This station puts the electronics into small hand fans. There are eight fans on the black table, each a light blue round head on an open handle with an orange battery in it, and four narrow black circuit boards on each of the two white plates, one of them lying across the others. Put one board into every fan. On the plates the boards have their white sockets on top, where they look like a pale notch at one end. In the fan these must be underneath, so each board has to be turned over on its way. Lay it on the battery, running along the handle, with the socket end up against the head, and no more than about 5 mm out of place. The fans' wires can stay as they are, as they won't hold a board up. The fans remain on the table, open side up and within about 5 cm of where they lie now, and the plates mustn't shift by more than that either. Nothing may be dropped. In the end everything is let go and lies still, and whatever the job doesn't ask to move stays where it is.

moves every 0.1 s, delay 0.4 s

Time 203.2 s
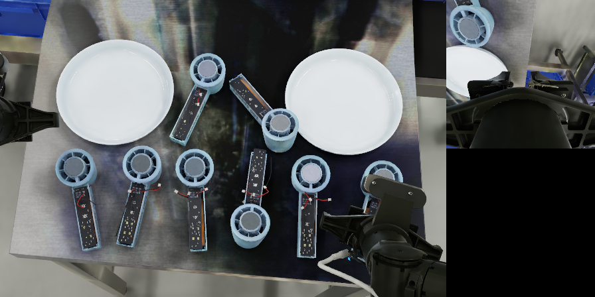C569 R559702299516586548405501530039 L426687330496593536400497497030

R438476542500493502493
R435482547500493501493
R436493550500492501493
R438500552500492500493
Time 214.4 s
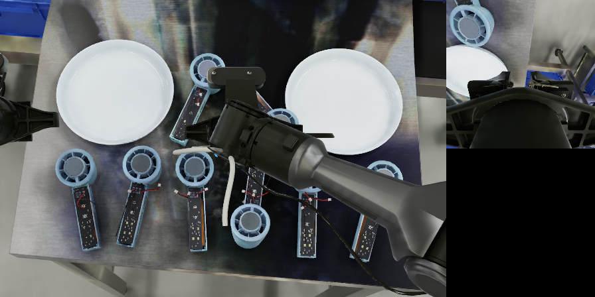C569 R510696334506592538400507499000 L426687330496593536400497497029

R499505533501474505500
R497500526503482506500
R494493519504491507500
R491488515505496507500
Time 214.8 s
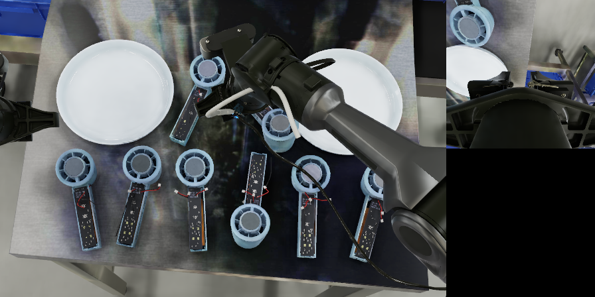C569 R510698347493596526409504460044 L426687330496593536400497497029

R490486514505499508500
R489485513505500508500
R489485513505501507500
R490485513505501507500
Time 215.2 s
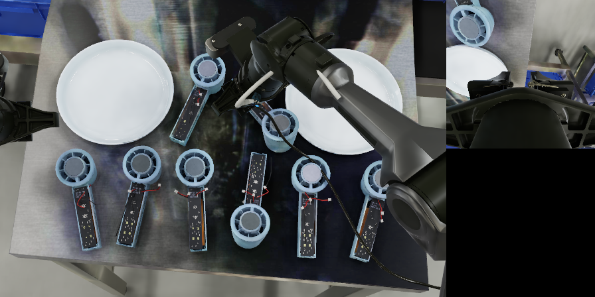C569 R512703351489597520418503443045 L426687330496593536400497497029

R491485512504501507500
R491486512504501507500
R491486512504501507500
R491486511504501507500
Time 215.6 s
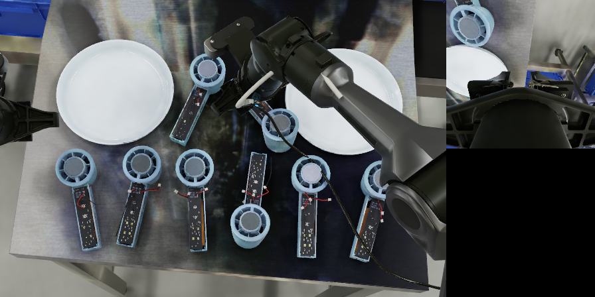C569 R512703351488597520419503441045 L426687330496593536400497497029

R491486511504501507500
R491486511504501507500
R491486511504501507500
R492486511504501507500
R493488510504501506500
R495491508503501504500
R496492506503501503500
R497493505502500503500
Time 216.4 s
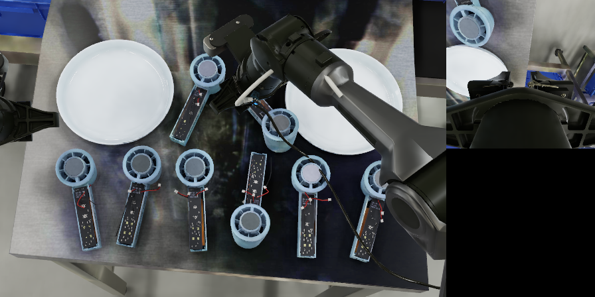C569 R511703352487597520419502441045 L426687330496593536400497497029

R497493505502501503500
R497493505502501503500
R497493505502501503500
R497493505502501503500
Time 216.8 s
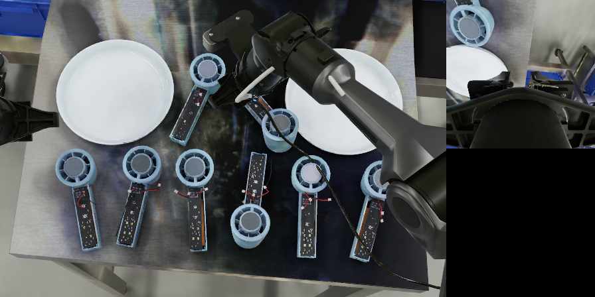C569 R510701353485596522419501441045 L426687330496593536400497497029

R497493505502501503500
R497493505502501503500
R497493505502501503500
R497494504502500502500
R498496503
R499497502
R499497501
R499498501
R499498501
R499498501
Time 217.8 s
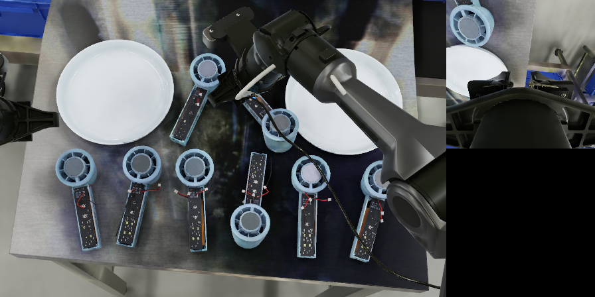C569 R510700354483596523419500442045 L426687330496593536400497497029

R500498501
R499498501
R499498501
R502503500500501499500
R505508500500501498500
R507514500500502498500
R508519499499502497500
R509521499499502497500
R508521500499501497500
R506519500
R505516500
R504511499500500498460
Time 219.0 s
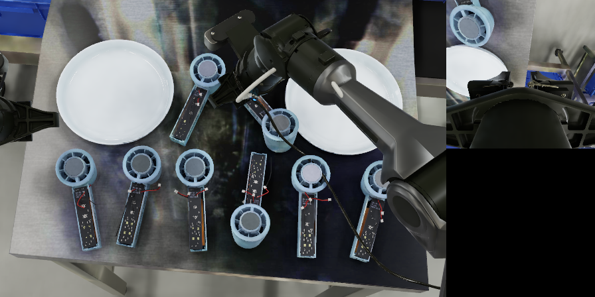C569 R510703354484596523418500443045 L426687330496593536400497497029

R504508499500500498460
R505507499500500497469
R504507498499500497475
R504507498499500498475
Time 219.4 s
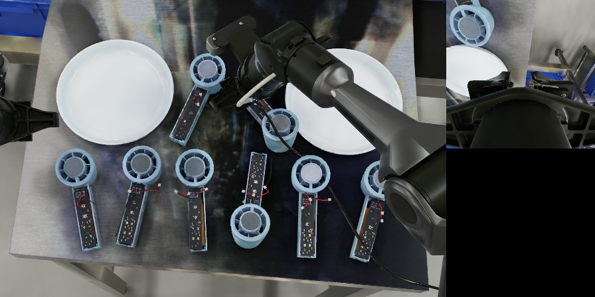C569 R511707354484596523418500443038 L426687330496593536400497497029

R504507498499500498475
R504507498
R504507498
R504507498
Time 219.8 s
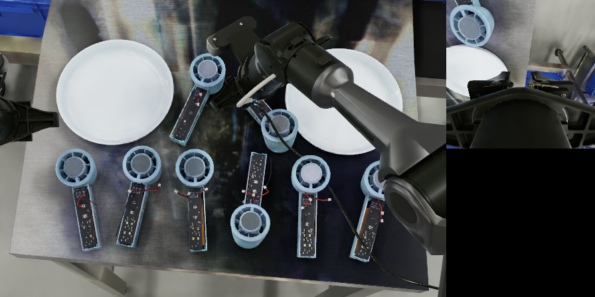C569 R511707354484596524417500444025 L426687330496593536400497497029

R504507498
R504506498
R504506498
R504506498
R504506498
R504506498
R503506498
R503506498
R504505499500500498517
R504504499500501499517
R504504499499501499514
hold
R499497502
R498496501
R497492502
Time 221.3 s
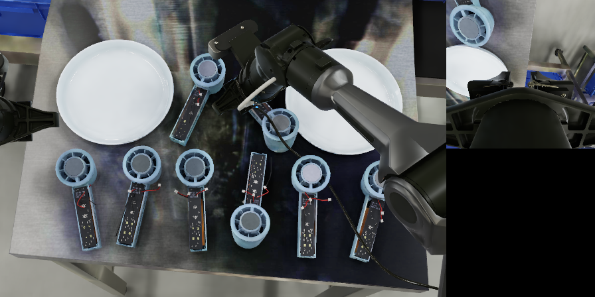C569 R512709354486596523417501444040 L426687330496593536400497497029

R497488502502501501500
R497480502
R497472502
R504464502502502502500
R510460503502503502500
R527463500501507502500
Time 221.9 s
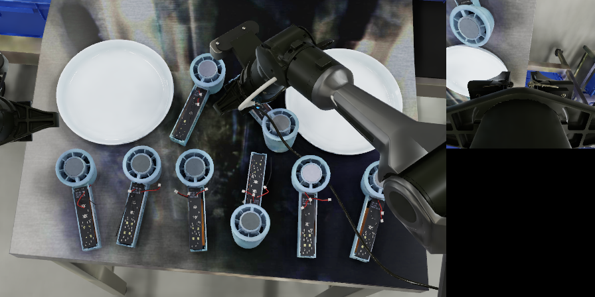C569 R513709354486596523417501445041 L426687330496593536400497497029

R541467499500510502500
R558473496500514503500
R567479494501516503500
R571484488501517503500
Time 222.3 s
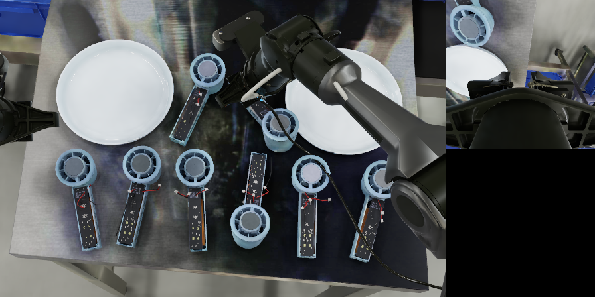C569 R514703354487596523416501446041 L426687330496593536400497497029

R571485485502518503500
R569489479502518502500
R568492475502518502500
R565497469502519501500
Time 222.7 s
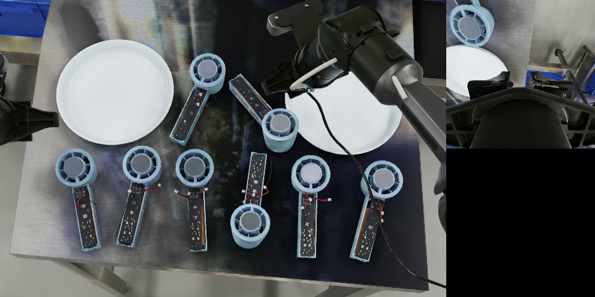C569 R535695353490596526408501460041 L426687330496593536400497497029

R564500466503519501500
R555503466502518501500
R547505468502517501500
R531505476501512501500
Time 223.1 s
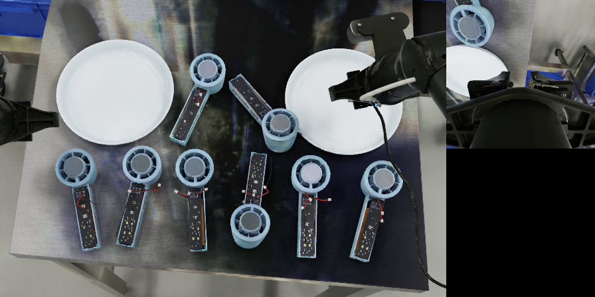C569 R558691347495596529402501478041 L426687330496593536400497497029

R519505484501508501500
R508504494500504501500
R502503500
R499503503
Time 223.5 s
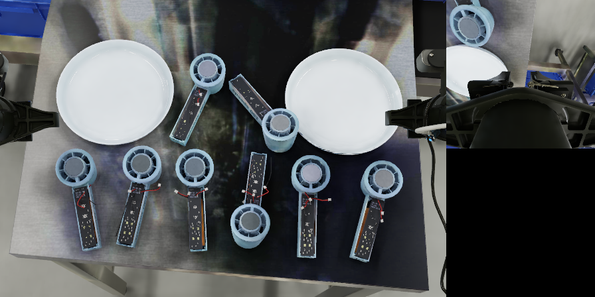C569 R580691332502595533400501502041 L426687330496593536400497497029

R498503503
R498503503
R498503503
R498503503
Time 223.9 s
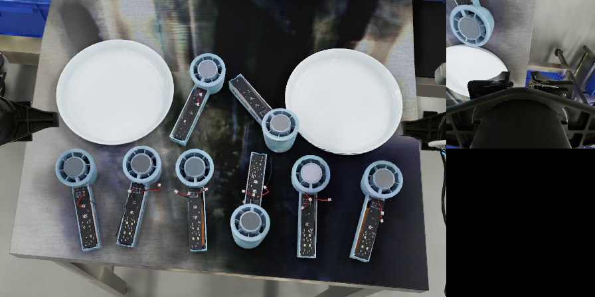C569 R584691329504594534400501507041 L426687330496593536400497497029

R498504503
R498503503
R498503503
R499503503
R499503503
R499503503
R499503503
R499503503
R499502503
R499500502
hold
R500499502
R500499502
hold
